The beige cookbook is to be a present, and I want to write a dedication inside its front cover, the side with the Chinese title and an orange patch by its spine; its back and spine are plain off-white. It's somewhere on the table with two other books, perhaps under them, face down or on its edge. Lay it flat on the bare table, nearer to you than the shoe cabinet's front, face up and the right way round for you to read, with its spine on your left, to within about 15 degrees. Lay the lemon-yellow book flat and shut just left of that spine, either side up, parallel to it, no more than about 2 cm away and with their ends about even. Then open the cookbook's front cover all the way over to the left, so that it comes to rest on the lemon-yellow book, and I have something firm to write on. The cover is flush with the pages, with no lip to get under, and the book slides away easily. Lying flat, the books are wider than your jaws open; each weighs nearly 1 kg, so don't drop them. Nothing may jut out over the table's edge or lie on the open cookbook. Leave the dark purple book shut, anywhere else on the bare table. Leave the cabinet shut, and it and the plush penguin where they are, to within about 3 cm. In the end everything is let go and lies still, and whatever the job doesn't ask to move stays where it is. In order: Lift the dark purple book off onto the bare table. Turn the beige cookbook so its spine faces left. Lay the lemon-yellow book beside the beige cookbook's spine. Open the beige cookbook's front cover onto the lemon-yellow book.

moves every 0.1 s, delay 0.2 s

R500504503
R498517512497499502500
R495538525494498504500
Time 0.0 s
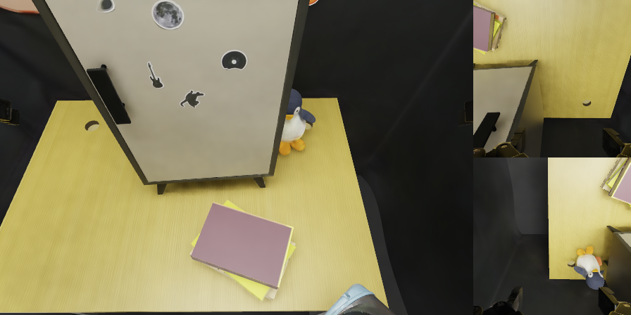C557 R599590318502588548400501501088 L408590320501587549400501501087

R487565540490496506500
R474594552486495507500
R455621558482494507500
R459602546485495505500
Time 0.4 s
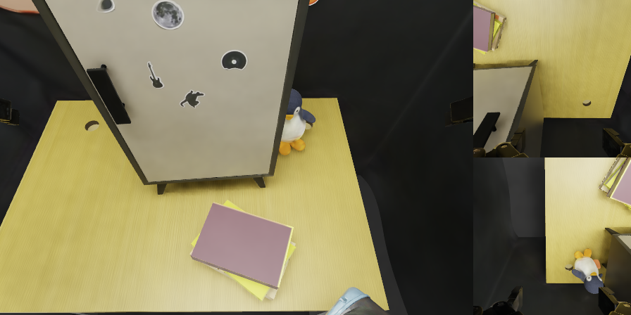C557 R598598323498590544400499499088 L408590320501587549400501501087

R441619541483494504500
R453589527488495502500
R435610521485494501500
R417629510483494499500
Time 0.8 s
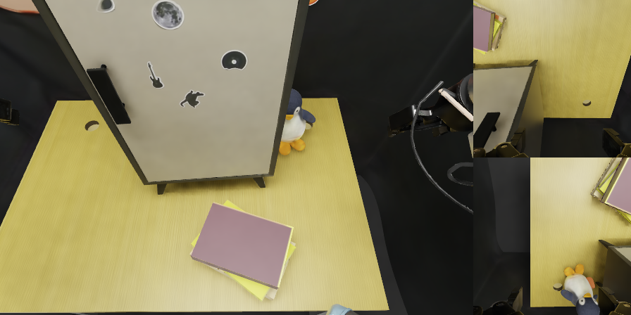C557 R588624336492594532400493495088 L408590320501587549400501501087

R430607505486495499500
R417621491484494497500
R438589488489496497500
R429600475488495495500
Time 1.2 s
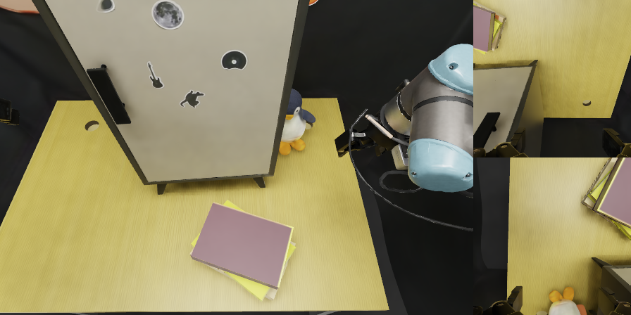C557 R571651340490598519401492491088 L408590320501587549400501501087

R426604463488494493500
R441583467490495494500
R443582459490495493500
R452572459492496494500
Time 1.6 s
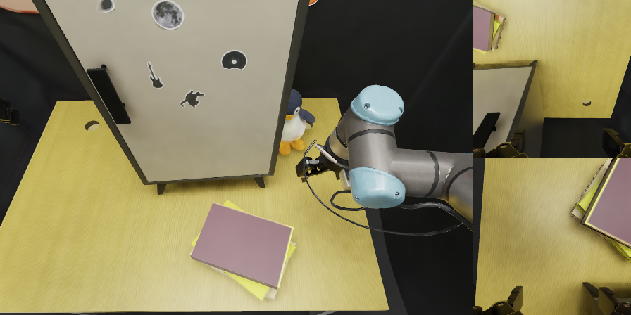C557 R554675335493599509401494488088 L408590320501587549400501501087

R462558463494496494500
R474541473496497496500
R484525482497498497500
R492514490
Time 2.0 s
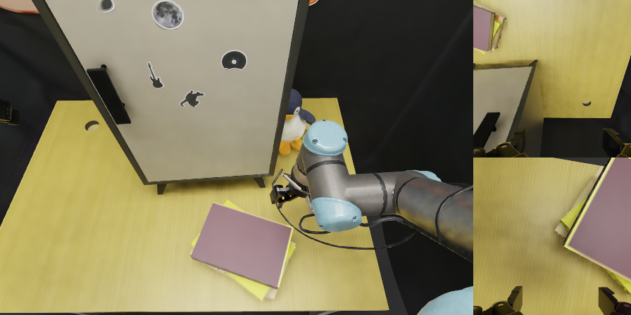C557 R543691327498600502401498485088 L408590320501587549400501501087

R496507495
R499504498
R500502499
hold
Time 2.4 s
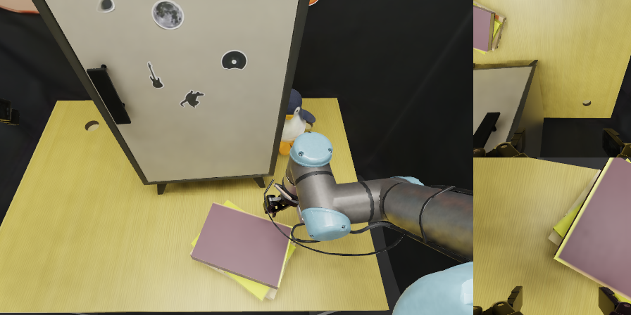C557 R539697323500600500401500483088 L408590320501587549400501501087

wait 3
L506505504499501500500
L524521513497502498500
L552546525494505497500
L586576534490508496500
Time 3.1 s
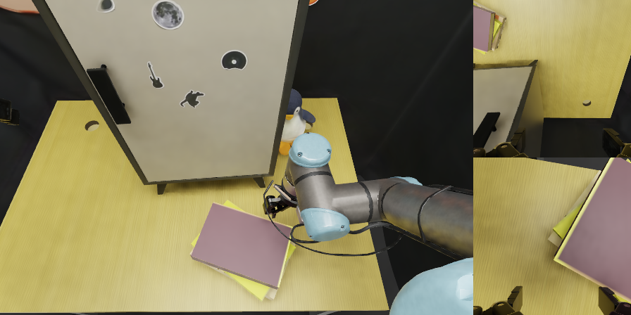C557 R539697323500600499401500483088 L409590320501587549400501501087

L577568529491507496500
L602592524487510496500
L578571515490507497500
L603597504487510498500
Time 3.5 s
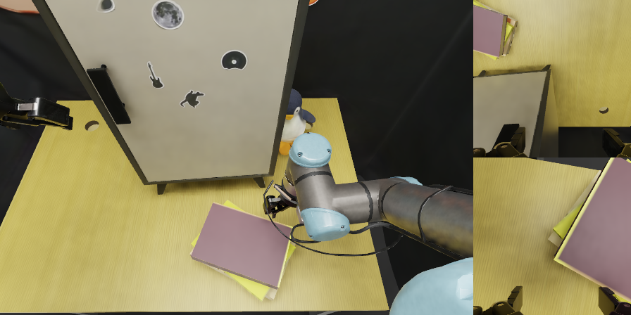C557 R539697323500600499401500483088 L424604327506590543400504506087

L580577499490507499500
L603605483486510500500
L579582482489508500500
L597609461486510502500
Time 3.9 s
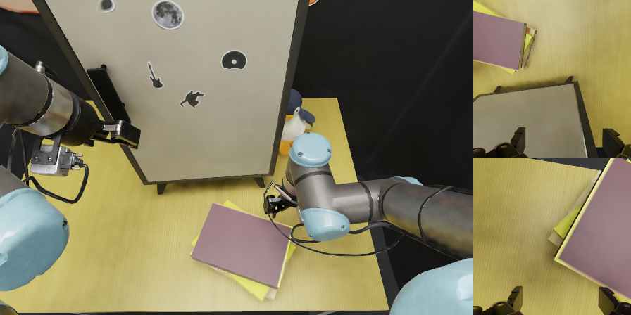C557 R539697323500600500401500483088 L446624329511594533401507512087

L573584466489507502500
L583607443486509504500
L561582452490507503500
L564600430488509505500
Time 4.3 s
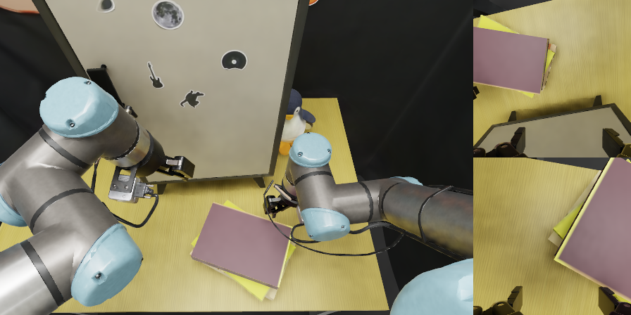C557 R539697323500600500401500483088 L465645324513596524402508518087

L545576444491507504500
L543589426489508507500
L534594415489508508500
L524575429491507507500
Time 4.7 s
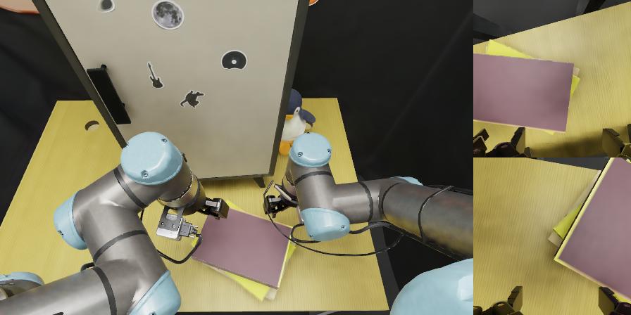C557 R539697323500600500401500483088 L483669309510599512403507525087

L515573426492507508500
L506562434493506508500
L502550446495505507500
L500534462497503505500
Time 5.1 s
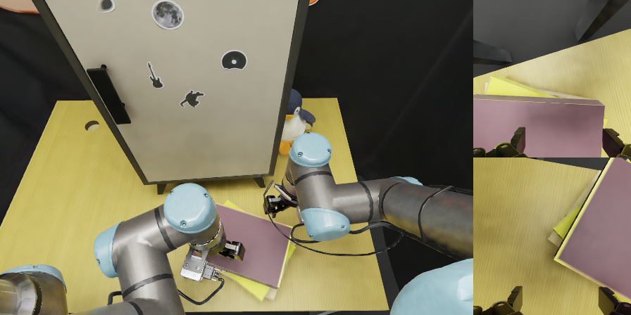C557 R539697323500600500401500483088 L490689291505600504405504530087

L499521477498502503500
L499511488
L499505494
L500503497
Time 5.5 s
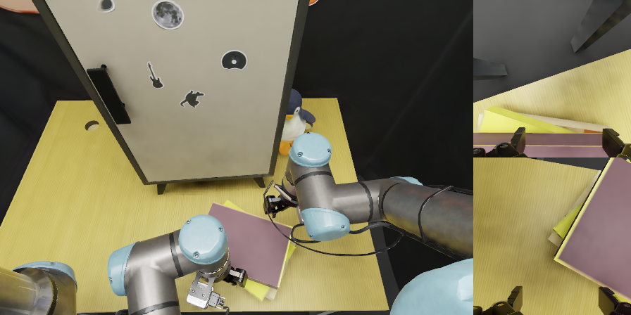C557 R539697323500600500401500483088 L490698281500600500406500533087

L500501498
hold
hold
hold
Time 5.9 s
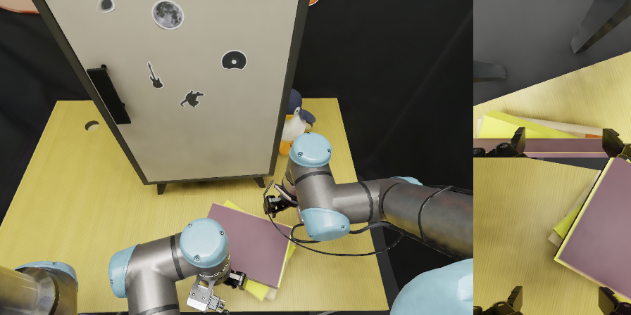C557 R539697323500600500401500483088 L490699280500600500406500533087

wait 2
R500504500500500500484 L500505502
R499508500500500500484 L500509503
R499512500500500500468 L501514504
R499516499500500500468 L501517504
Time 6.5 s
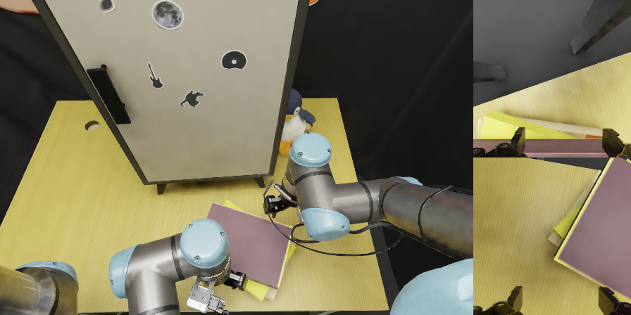C557 R539697323500600500401500483088 L490699280500600500406500533087

R500517499500500500467 L501518504
R500518499500500500468 L501519504
R500518499500500500467 L501519504
R500518499500500500469 L501519505
